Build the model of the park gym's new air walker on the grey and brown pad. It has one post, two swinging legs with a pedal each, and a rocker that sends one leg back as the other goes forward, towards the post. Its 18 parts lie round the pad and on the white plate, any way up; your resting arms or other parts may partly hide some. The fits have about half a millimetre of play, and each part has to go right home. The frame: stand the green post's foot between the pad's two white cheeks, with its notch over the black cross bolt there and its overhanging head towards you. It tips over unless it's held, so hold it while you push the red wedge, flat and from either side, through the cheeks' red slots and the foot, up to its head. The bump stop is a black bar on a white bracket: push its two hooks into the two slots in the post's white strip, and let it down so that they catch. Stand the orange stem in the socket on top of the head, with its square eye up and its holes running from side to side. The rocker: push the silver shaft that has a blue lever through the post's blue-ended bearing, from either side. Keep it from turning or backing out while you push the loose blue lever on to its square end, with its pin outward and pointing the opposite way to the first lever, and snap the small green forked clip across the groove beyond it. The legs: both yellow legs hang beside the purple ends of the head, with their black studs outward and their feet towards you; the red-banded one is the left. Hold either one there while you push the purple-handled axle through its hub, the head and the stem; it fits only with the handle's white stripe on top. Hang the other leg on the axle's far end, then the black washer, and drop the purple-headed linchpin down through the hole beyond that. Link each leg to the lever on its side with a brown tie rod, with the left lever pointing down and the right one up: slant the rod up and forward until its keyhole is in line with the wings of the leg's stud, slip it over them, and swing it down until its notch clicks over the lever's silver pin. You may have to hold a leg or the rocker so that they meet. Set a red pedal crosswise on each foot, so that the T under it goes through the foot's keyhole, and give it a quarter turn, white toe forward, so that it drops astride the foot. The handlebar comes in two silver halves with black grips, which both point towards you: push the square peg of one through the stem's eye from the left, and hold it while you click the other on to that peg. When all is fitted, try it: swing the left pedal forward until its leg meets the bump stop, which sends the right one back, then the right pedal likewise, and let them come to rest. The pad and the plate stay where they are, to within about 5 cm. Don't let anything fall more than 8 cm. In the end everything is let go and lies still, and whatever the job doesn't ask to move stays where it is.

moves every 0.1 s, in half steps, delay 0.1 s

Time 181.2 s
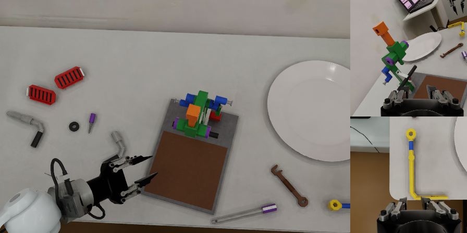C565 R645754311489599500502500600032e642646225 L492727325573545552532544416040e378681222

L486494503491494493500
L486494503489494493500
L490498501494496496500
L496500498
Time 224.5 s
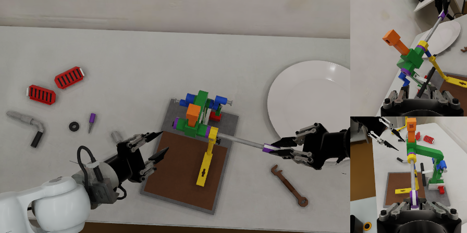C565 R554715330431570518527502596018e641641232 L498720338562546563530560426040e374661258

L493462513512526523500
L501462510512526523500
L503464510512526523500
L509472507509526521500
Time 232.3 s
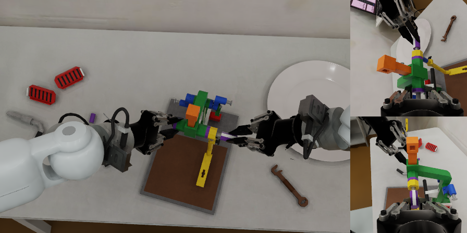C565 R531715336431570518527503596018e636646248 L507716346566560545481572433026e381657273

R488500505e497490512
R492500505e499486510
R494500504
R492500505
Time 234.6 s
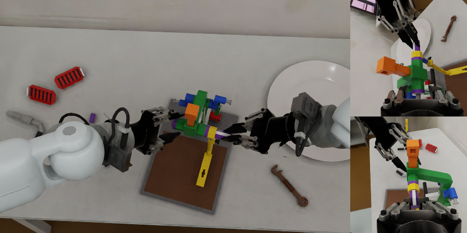C565 R528715337431570518527503596018e636645251 L507716346566560545481572433048e381656273

hold
L487490493
L475478484
L461468479500500502500
L456464477
L443484490503500510500
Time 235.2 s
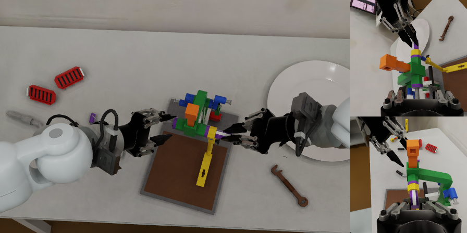C565 R528715337431570518527503596018e636645251 L501712343565561545481571433048e377653269

L434504502503500518500
L436512508503500518500
L437518510503500516500
L433526510503500518500
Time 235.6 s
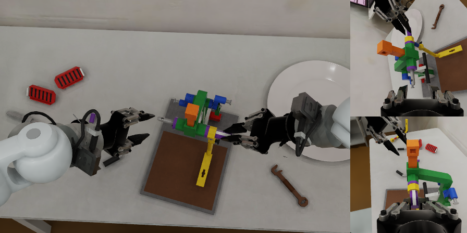C565 R528715337431570518527503596018e636645251 L489713343559566546473570434048e372648263

L429530513503500520500
L458516509501500512500
L456516509501500512500
L443522510501500516500
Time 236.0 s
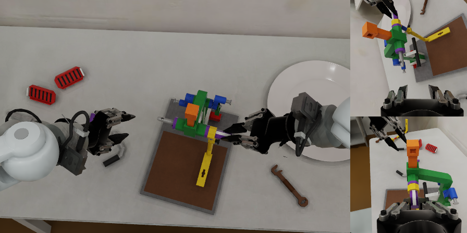C565 R528715337431570518527503596018e636645251 L478717345551572547465568436048e370646260

L425528513501498520500
L456516509501500512500
L456516507501500512500
L443522510503500516500
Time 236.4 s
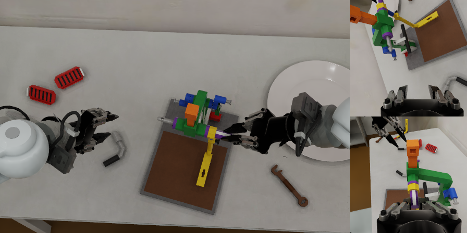C565 R528715337431570518527503596018e636645251 L468721347544576548457564436048e369644257

L427528513503498520500
L454518507501500512500
L456516507501500512500
L441520510501500518500
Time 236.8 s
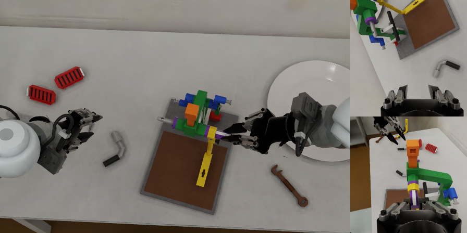C565 R528715337431570518527503596018e636645251 L457725348536580549450561438048e368643255

L427526511501498520500
L456516507501498512500
L454518505501500512484
L441522510501500516484
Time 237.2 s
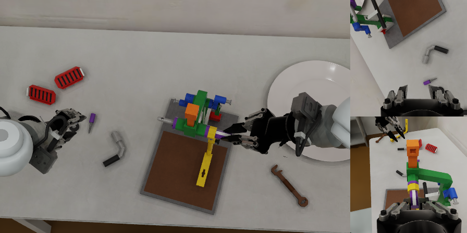C565 R528715337431570518527503596018e636645251 L447729350527582550444555438046e367642254

L425528511501498520489
L427526511501500520500
L426526507501500520500
L424528509501498522500
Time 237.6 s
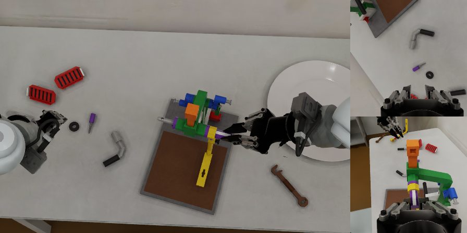C565 R528715337431570518527503596018e636645251 L433734353516584552437549440033e367642252

L454520503499500512500
L456518503499500512500
L440520508501500518500
L426528507501498520500
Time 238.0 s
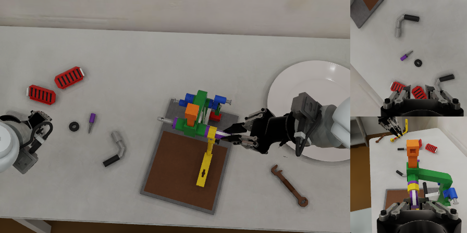C565 R528715337431570518527503596018e636645251 L423737354506585552431541440033e367642252

L454520503499498512500
L454518503499500512500
L440520508501502518500
L426526507501500520500
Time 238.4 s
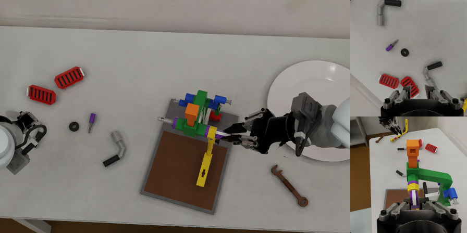C565 R528715337431570518527503596018e636645251 L412741356496585553427534441033e367642252

L456518501499498512500
L456518503499500512500
L444520508501502516500
L426526505499500520500
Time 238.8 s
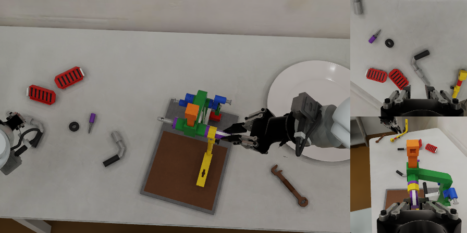C565 R528715337431570518527503596018e636645251 L401745357487584554423526441033e367642252

L456518503499500512500
L456518503501500512500
L442520506501500518500
L426526505499500522500
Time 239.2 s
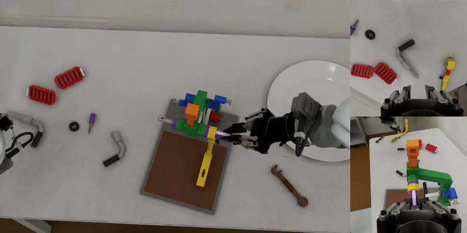C565 R528715337431570518527503596018e636645251 L390748359479581554420518442033e367643253

L456516505499500512500
L460514501501498510500
L460514505501500512500
L458518501499500512500e505498512
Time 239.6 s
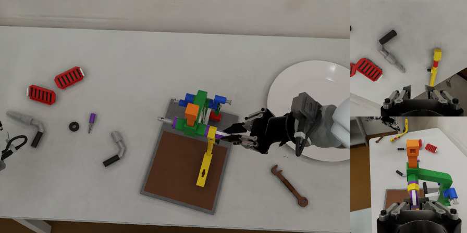C565 R528715337431570518527503596018e636645251 L380751360470578555419510442033e368644255

L464514502499500510500
L470506504501500508500
L482502503
L486504501500500504500
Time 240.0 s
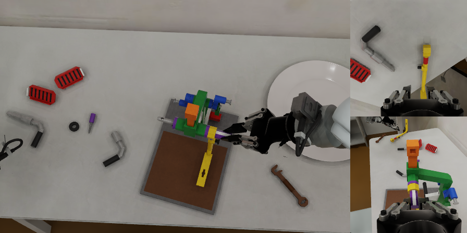C565 R528715337431570518527503596018e636645251 L374753360465577554418504442033e369644256

L486506501
L484506501500500504500
L484506501500500504500
L486506501500500504500
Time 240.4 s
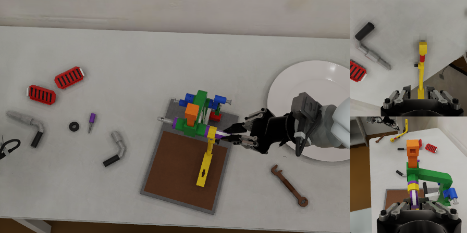C565 R528715337431570518527503596018e636645251 L371754361464575555418502442033e369645257

L486506501500500504500
L492504501
L498502498
hold
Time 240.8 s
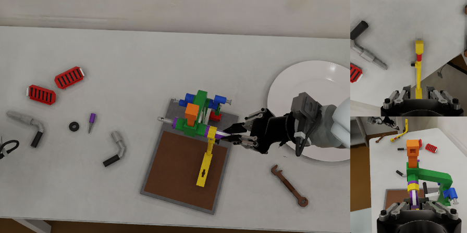C565 R528715337431570518527502596018e636645251 L369755361462575555418501442033e369645257

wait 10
L494516504
L489532511
L483546515498500502495
L481544515498500502495
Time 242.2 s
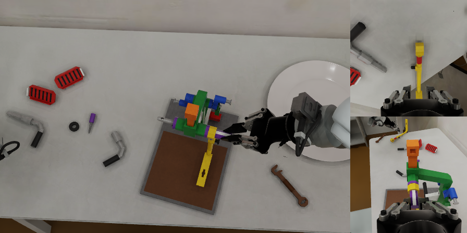C565 R528715338431570518527502596018e636645251 L368759362462575555418500443032e370647259

L481538511
L481530511
L485524513
L491518513
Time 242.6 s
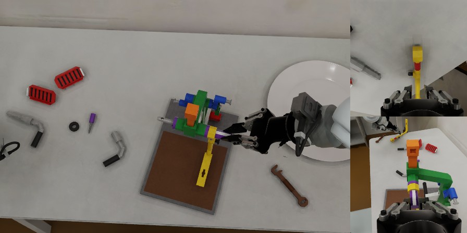C565 R528715338431570518527502596018e636645251 L365766365462575555418500443028e373650263

L493516509
L494510504
L494508506
L495510508
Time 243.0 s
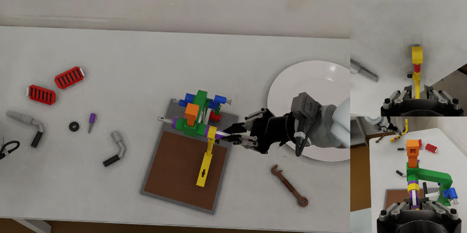C565 R528715338431570518527502596018e636645251 L364768366462574555418499443028e374652265

L497512510
L495512508
L496508506
L498504502
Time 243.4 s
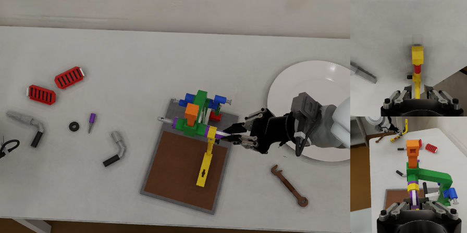C565 R528715338431570518527502596018e636645251 L363770367462574555418499443028e375653266

hold
hold
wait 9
L500500500500500500472
L500500500500500500472
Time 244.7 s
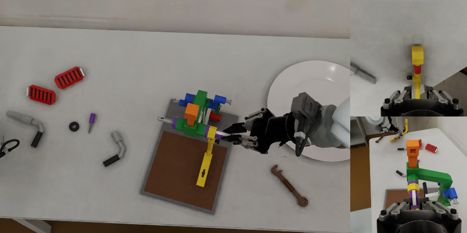C565 R528715338431570518527502596018e636645251 L363771368462575554418500443023e376654266

L500500500500500500483
L500498500500500500489
L500498500500500500489
L500500500500500500489
L500488500
L500476500
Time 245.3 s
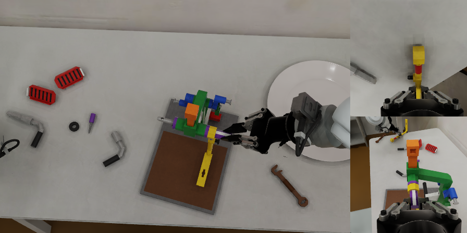C565 R528715338431570518527502596018e636645251 L363771368462575554418499443012e375653266

L498458502
L500448504
L502452504
L504460504
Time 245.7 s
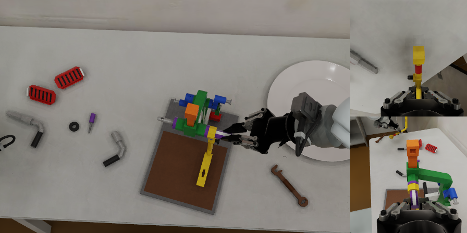C565 R528715338431570518527502596018e636645251 L362763367462575554418499443012e373650264

L502480502
L500490502
hold
hold
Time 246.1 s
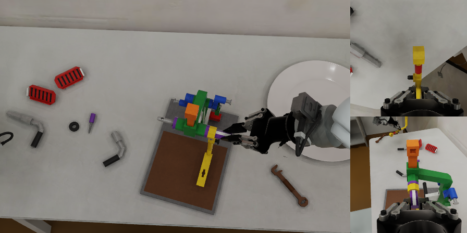C565 R528715338431570518527502596018e636645251 L363760368462575554418500443012e372648262

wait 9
L512498499501496492490
L524496496503492486490
L544492497506488476490
L556492494506486468490
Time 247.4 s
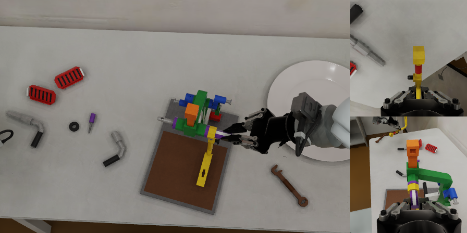C565 R528715338431570518527502596018e636645251 L366759367465576554421506439012e371647261

L562492494506484464490
L562490492506484464490
L566490492506484466490
L566490492506482466490
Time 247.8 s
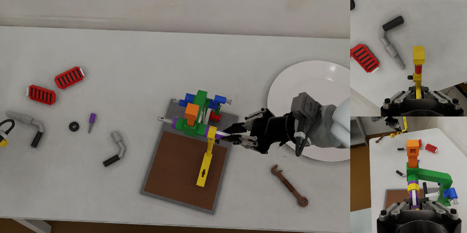C565 R528715338431570518527502596018e636645251 L377757365478581554433527431012e370646257

L570490491508484463490
L566488492508484463490
L563488490506482466490
L568488492506482466490
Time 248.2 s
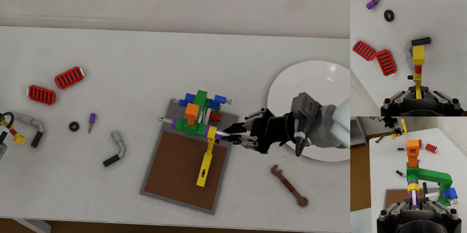C565 R528715338431570518527502596018e636645251 L390755364492583556452546425012e368645254

L571488489506482466490
L567488490504480466490
L572486491504480466490
L570484491506480466490
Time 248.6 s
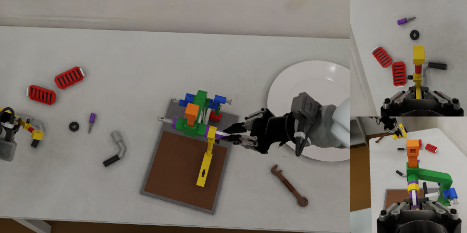C565 R528715338431570518527502596018e636645251 L404752362504581558477558422012e367645252

L571486489504480466490
L571488487504480468490
L574488491504480468490
L575492489502480466490
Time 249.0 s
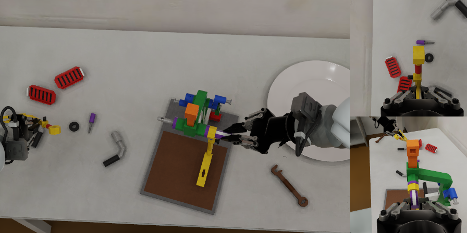C565 R528715338431570518527502596018e636645251 L417749360514577563504563422012e367646250

L578492491502478466490
L580492491502478468490
L582492491500478468490
L580492491500478468490
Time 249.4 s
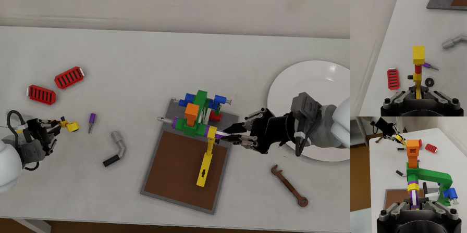C565 R528715338431570518527502596018e636645251 L431747358520572566531560426012e368649251

L550494493501488480490
L551496491499488480490
L562490496498480474490
L556494494499488482490e509512517
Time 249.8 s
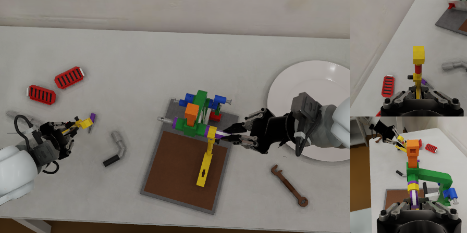C565 R528715338431570518527502596018e636645251 L442746357524568569550552431012e369653252

L554492492499486482490e509512517
L562488494498478474490
L560492492499488480490
L554492492499488482490
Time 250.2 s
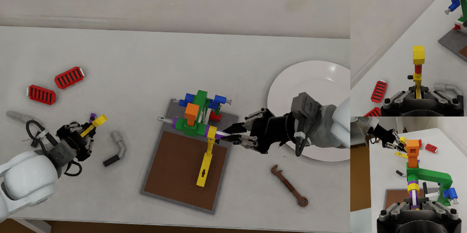C565 R528715338431570518527502596018e636645251 L454744356525565571565543438012e372657255

L560488496496478476490
L560490492497486480490
L558490492499486480490e520520523
L562490494496478476490e526528528
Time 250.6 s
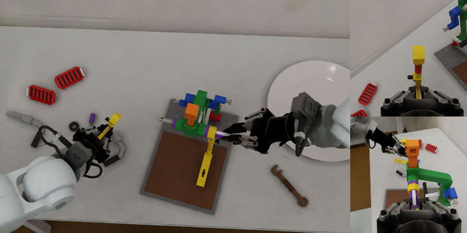C565 R528715338431570518527502596018e636645251 L463742355525563573577532446012e375663258

L562494492497486482490
L558494494497484480490
L556496494495478478490
L556496492497484482490
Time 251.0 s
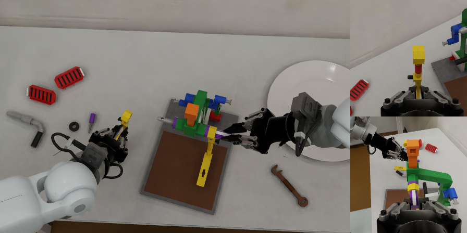C565 R528715338431570518527502596018e636645251 L474741354523562575588520457012e380668262

L544496495497488486490
L536500496495488486490e523520517
L536498498497488486490e523518517
L526498500497490490490
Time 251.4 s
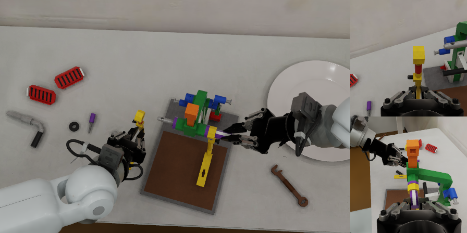C565 R528715338431570518527502596018e636645251 L483740353523561576593509465012e385675265

L522500499497492492490
L512500499500496496490
L512502497498496496490
L512502499498494496490
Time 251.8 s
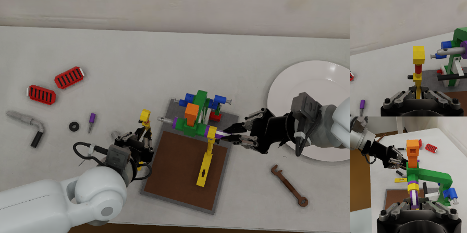C565 R528715338431570518527502596018e636645251 L487740353522561576595505469012e388677266

L516500499498494494490
L514502499498494494490
L512502499498494496490
L508502497
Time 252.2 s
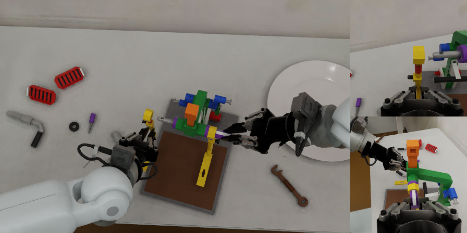C565 R528715338431570518527502596018e636645251 L489740352521561576596501472012e390679267

hold
hold
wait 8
L504502498500500498490
L510502495500500496490
